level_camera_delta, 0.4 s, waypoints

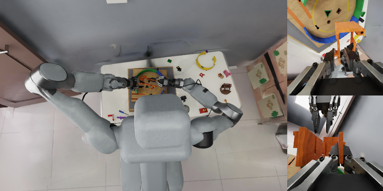R 33 1050 463, -99 -9 14, 17 -45 88, 5. L -4 1040 417, 69 69 22, 17 -46 87, 22. Camera 1316, 0 95 31, 100 0 0

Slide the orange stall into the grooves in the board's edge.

R500500500500500500495 L505506502500500500501
